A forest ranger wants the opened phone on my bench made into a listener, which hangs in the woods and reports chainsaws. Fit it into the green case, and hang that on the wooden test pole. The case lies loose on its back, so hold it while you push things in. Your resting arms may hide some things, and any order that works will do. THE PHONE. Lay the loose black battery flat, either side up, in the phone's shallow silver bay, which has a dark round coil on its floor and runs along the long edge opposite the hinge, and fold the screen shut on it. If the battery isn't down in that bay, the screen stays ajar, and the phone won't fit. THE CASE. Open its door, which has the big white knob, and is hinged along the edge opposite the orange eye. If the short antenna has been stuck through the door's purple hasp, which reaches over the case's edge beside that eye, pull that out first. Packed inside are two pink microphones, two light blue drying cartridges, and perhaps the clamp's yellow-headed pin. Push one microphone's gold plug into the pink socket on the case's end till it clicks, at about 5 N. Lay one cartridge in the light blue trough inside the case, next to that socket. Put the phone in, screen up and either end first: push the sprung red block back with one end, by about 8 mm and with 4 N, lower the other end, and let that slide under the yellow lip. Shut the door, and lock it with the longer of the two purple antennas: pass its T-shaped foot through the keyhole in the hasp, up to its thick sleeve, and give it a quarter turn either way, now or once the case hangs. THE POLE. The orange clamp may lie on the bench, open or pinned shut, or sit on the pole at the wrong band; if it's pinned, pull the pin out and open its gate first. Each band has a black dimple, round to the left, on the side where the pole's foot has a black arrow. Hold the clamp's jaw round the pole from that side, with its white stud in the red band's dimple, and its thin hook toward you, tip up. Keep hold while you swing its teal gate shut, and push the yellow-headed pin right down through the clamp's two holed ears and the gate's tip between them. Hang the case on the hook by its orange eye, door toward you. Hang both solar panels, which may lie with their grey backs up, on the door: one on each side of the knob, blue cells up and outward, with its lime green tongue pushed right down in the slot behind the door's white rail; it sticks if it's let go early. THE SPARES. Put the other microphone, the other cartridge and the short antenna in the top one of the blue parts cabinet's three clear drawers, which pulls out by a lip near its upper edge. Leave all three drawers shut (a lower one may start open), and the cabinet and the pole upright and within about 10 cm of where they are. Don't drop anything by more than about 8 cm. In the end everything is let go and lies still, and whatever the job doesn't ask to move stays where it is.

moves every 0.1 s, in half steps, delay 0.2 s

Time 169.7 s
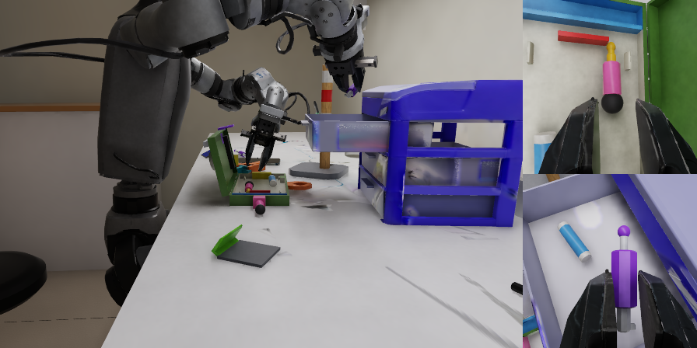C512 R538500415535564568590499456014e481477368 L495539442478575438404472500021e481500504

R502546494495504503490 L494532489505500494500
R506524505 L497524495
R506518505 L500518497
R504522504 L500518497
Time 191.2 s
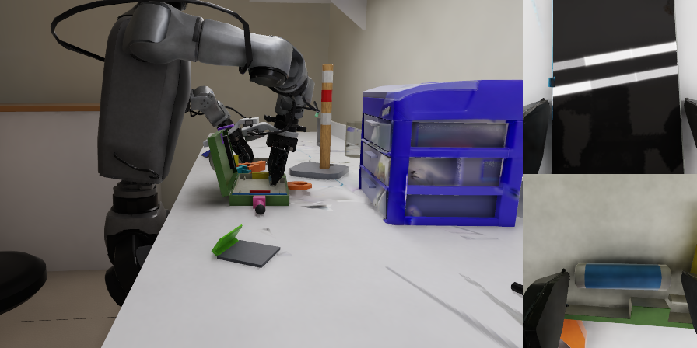C512 R505547454475597499494500600061e504485413 L492550528560580496493501400076e425505514

R500502497499500501460 L499504499499498501460
R500502497499500501460 L499504499499500501460
L499504499
L499504499
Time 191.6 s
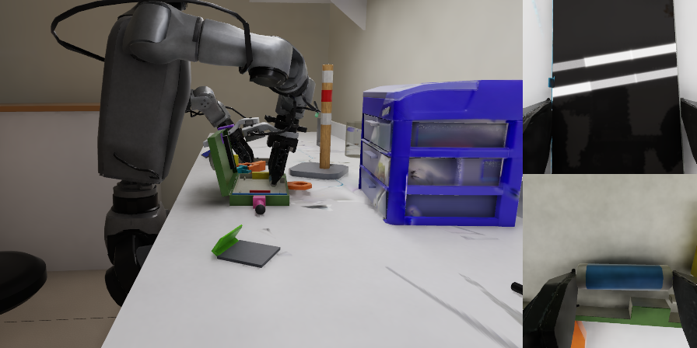C512 R505547454475597499494500600055e504485414 L492550528560580497493501400073e425505514

hold
L496502499
L496502499
L496502499
hold
R498472496500504500490
R500444494500508500490
R494448489503522500490
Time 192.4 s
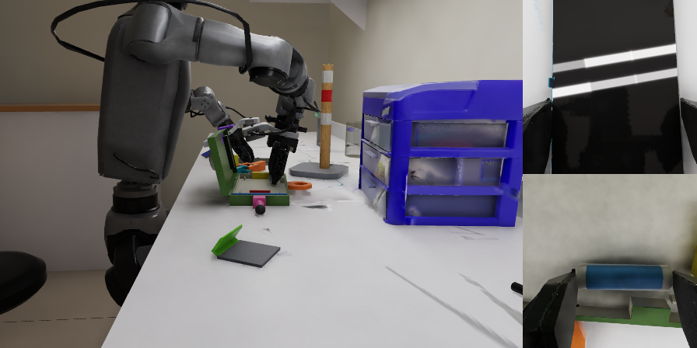C512 R505547454474597498495500600055e504485413 L492550528560580496493501400073e425505514

R491470489503534500490
R489488482503542500490
R489492482503544500490
R490492478504544498490
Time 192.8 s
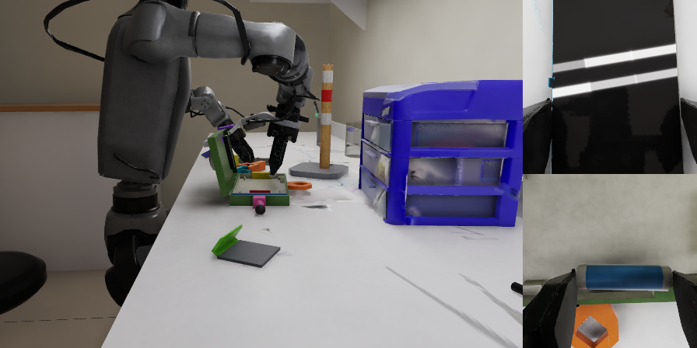C512 R505541450474597501510502599055e505481406 L492550528560580496493501400073e425505514

R490492481504544498490
R490494481503544497490
R492494479503544497490
R493494478503544497490
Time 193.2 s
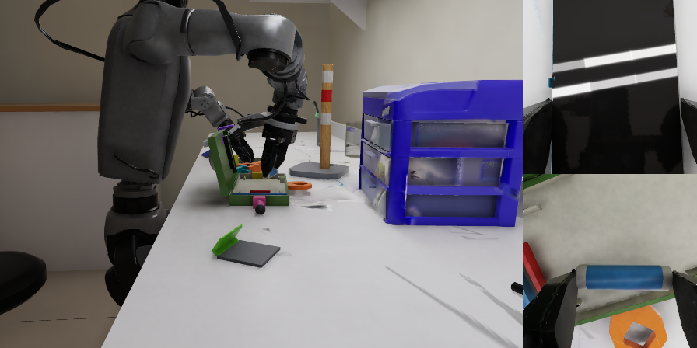C512 R503541444476597509541502591055e503480397 L492550528560580497493501400073e425505514

R495492479503544497490
R495492479501544499490
R496492478501544499490
R494494476503544497490
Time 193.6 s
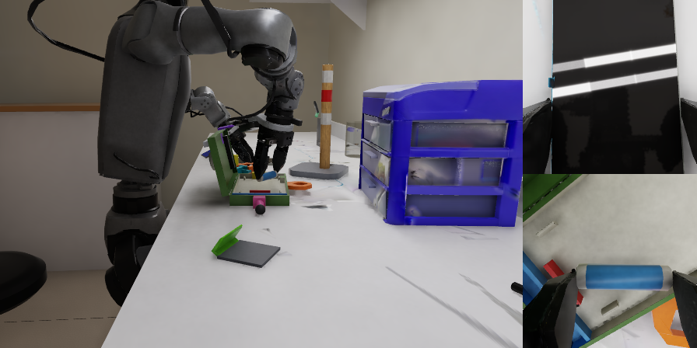C512 R502541440480597514562502578055e502479391 L492550528560580497493501400073e425505514

R494494476503544497490
R494494476503544497490
R497494476501544496490
R499494475501544496490
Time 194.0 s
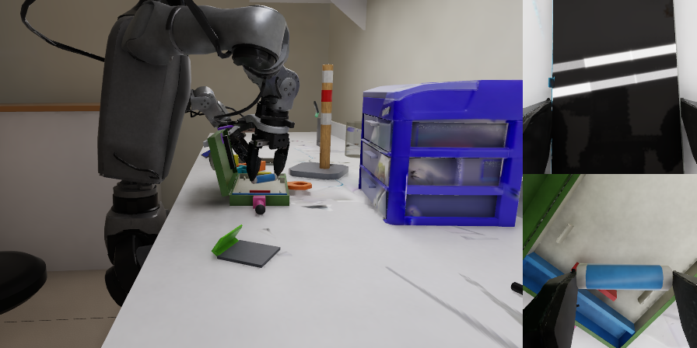C512 R500541434484597519581502558055e499480386 L492550528560580497493501400073e425505514

R499492475501544496490
R500492473501544496490
R499492475501544496490
R502492483501528496490
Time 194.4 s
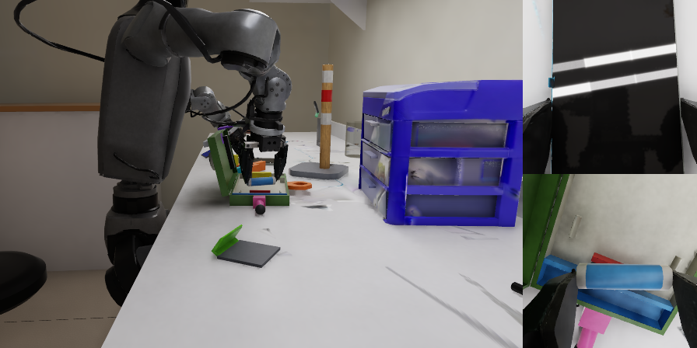C512 R499542429490597522594502533055e496482381 L492550528560580497493501400073e425505514

R504492487501524496490
R505492486500524494490
R499494483500526497490
R504498487501518496490e492490491
